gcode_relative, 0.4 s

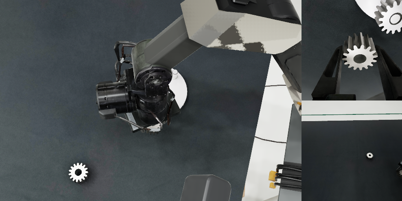R 318 112 59, -2 0 -100, -78 -63 1, 41. Camera 258 347 808, 10 -36 -93, -96 -27 0

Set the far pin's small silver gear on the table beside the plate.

G91 G1 X-10.4 Y15.5 Z-19.6 A-0.3 B-0.4 C-6.5 S0.0
